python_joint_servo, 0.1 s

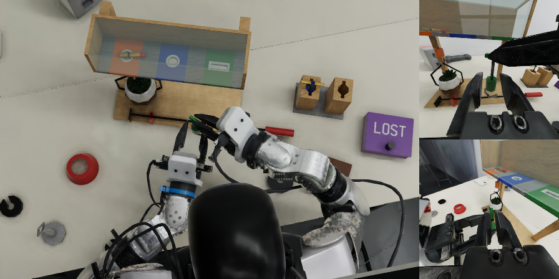R joints -38 -30 11 -43 64 60 -15, 282 19 177, 63 72 -27, 75 -66 0, 6. L joints -17 36 -44 -39 -26 12 42, 280 23 145, 94 -34 0, -34 -94 1, 28. Camera -5 42 1085, 27 -4 -96, -16 -99 0
right.servo_j([-0.660, -0.519, 0.192, -0.746, 1.123, 1.046, -0.259])
right.gripper.move(0.006)
left.servo_j([-0.293, 0.632, -0.773, -0.686, -0.457, 0.207, 0.741])
left.gripper.move(0.028)

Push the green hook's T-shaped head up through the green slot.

right.gripper.move(0.000)
left.servo_j([-0.301, 0.630, -0.766, -0.680, -0.460, 0.205, 0.735])
